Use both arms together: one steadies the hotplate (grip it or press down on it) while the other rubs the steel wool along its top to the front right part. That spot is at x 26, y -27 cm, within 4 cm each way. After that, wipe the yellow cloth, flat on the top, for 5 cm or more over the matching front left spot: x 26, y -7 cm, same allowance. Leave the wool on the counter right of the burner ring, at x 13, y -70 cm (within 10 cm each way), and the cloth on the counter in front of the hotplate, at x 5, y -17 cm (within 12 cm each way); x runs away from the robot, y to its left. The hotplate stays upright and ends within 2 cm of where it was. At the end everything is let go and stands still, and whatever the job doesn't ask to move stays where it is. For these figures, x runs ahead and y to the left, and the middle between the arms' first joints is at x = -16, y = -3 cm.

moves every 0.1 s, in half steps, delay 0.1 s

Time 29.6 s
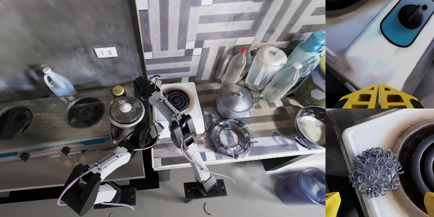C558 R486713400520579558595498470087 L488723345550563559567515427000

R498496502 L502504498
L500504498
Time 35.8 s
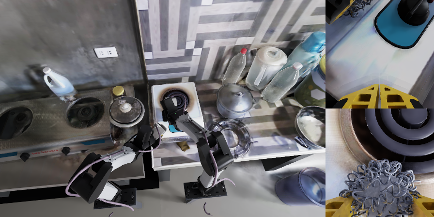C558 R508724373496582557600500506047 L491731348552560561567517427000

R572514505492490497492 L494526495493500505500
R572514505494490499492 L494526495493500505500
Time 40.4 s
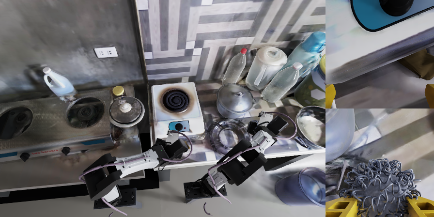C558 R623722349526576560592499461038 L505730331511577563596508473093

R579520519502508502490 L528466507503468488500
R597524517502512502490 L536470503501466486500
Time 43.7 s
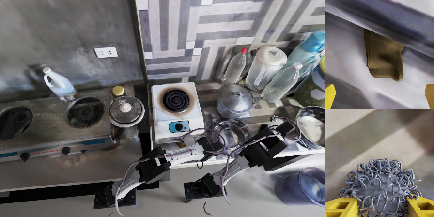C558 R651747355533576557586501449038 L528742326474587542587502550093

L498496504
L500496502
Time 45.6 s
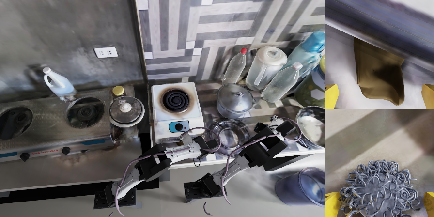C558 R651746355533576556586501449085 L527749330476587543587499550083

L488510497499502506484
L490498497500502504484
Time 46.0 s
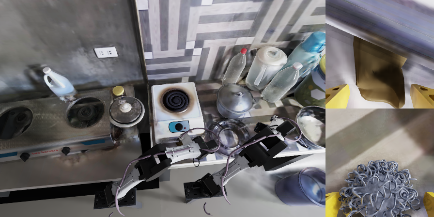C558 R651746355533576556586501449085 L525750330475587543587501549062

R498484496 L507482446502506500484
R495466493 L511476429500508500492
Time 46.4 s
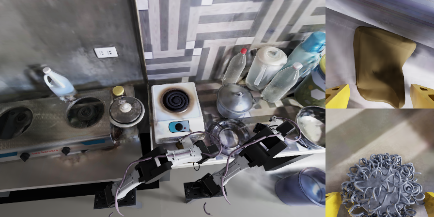C558 R649748354530579554586503449085 L525749324473586544589505546062

R501334484509500487500 L514382481501504490490
R515352493514500481500 L522392496505502484490
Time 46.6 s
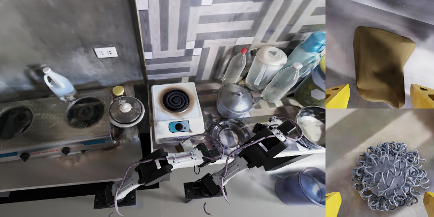C558 R646743352527581552586505448085 L523747321470586542589510544062

R509354489512500483500 L532372503508504479490
R497410490507500493500 L524402500505504484490
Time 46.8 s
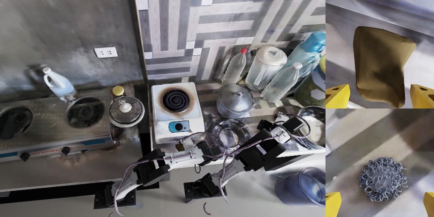C558 R648731351531578554585502448085 L524740321471586542589509544062

R499436494507498493500 L522426500505504484490
R504450498509498491500 L520448500505504484490
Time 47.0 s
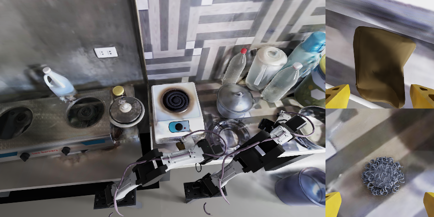C558 R647727350531579554585502448085 L525735321472586542590508543062

R502460498507498493500 L516458497505502488490
R500460498507498493500 L514458497505502488490
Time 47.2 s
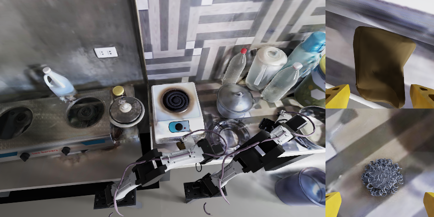C558 R648727350531578554585502448085 L525735321473586542590507543062

R500460498507498493500 L516458497505502488490
R500464498507498495500 L514460497505502488490
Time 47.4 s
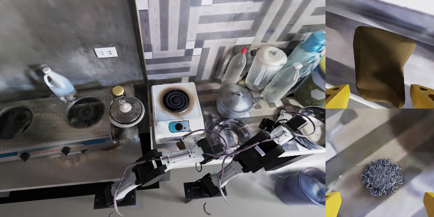C558 R648725350532578554585501448085 L525734321473586543590506543062

R500476500504500496500 L512470497505502492490
R498492500 L506486497
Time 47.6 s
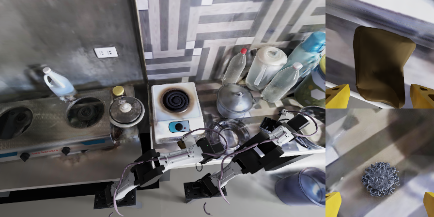C558 R648722350533576556586501448085 L526731321476587544590504543062

hold
L498504500
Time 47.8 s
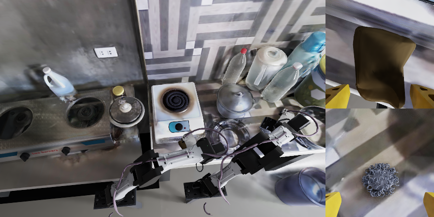C558 R648721350533576556586501448085 L527729321478587544591501542062

L498504502
L498504502
L498504502
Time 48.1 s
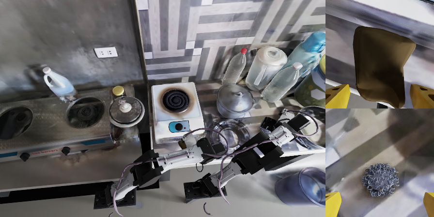C558 R648721350533576556586501449085 L527729321478587545591501542062

L498504500
L498504500
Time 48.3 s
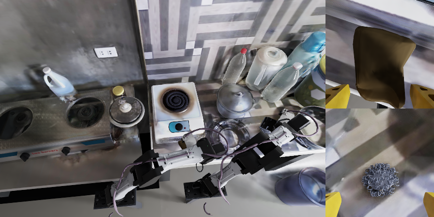C558 R648721350533576556586501449085 L527729321478587545591501542062

L500504500
L500506500
L500506500
L500504500
L491478509
L480452516
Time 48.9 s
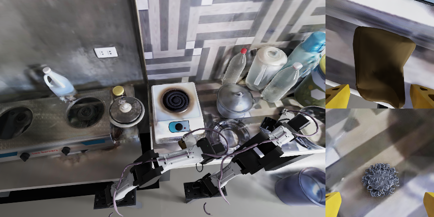C558 R648721350533576556586501449085 L527728321477586545591502542062

L464436541498500496490
L448428562499500494490
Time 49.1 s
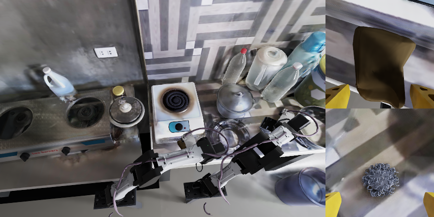C558 R648721350533576556586501449085 L525726321476586544591504542062

L435440578497500494490
L429464576494502495490
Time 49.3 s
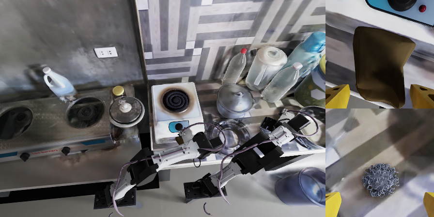C558 R648721350533576556586501449085 L522721326477587545590501543062

L428494566492506501490
L446508539490506503490
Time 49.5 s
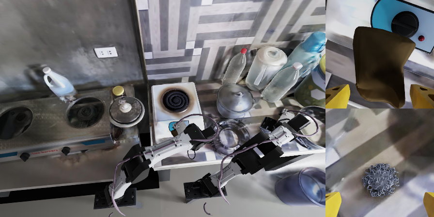C558 R648721350533576556586500449085 L517717333479587545590499544062

L448508537488508503490
L448502545488506499490
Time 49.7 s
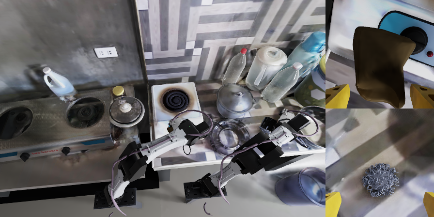C558 R648721350533576556586500449085 L512718337478587544590501544062

L437498556488506497490
L446498543492504499490
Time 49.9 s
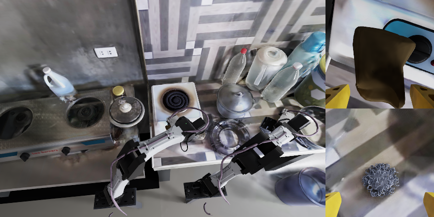C558 R648721350533576556586500449085 L509719342478588542590501544062

L450508542490506499490
L454518546488508497490
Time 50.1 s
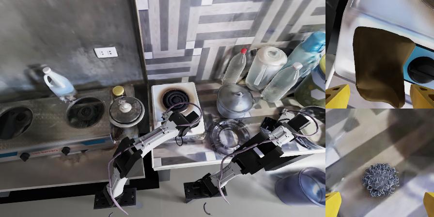C558 R648721350533576556586501448085 L504718347478588541589501545062

L456520542488508497490
L458532538488506497490
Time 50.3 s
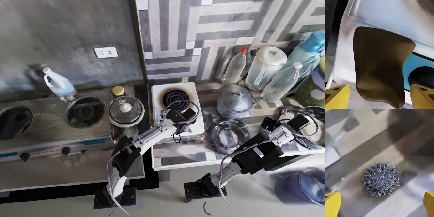C558 R648721350533576556586501448085 L502720351479589540590501544062

L473544534488506497490
L479538536486506497490
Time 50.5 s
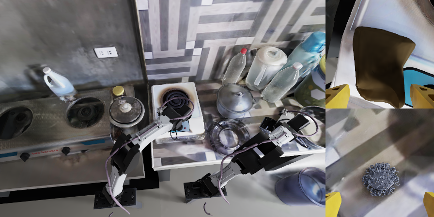C558 R648721350533576556586501448085 L499721355480590540590500544062

L476536542486506499490
L477532556486504499490
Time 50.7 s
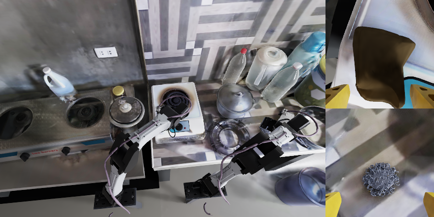C558 R648721350533576556586501448085 L497722358481590539590500544062

L480524564488504497490
L482516569490506497490
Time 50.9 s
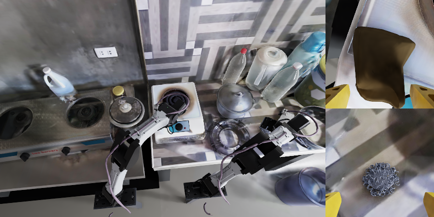C558 R648721350533576556586501448085 L495724362481591537590501544062

L480516566490506497490
L480518566488506497490
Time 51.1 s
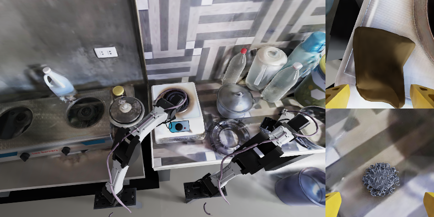C558 R648721350533576556586501448085 L494724368482591536590501544062

L478520564488506497490
L483520553488506497490
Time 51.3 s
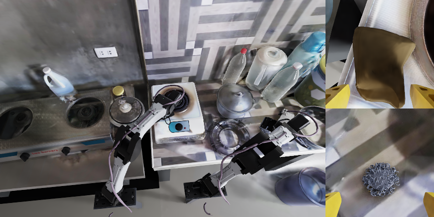C558 R648721350533576556586501448085 L492723372482592535590501544062

L488520541490506497490
L501520506488506495490
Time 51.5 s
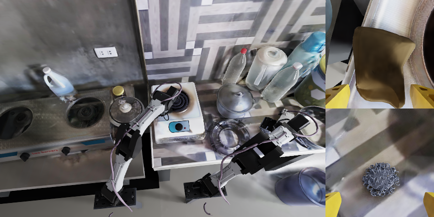C558 R648721350533576556586501448085 L490724378482592534590502544062

L510520479486504495490
L516518453487504493490
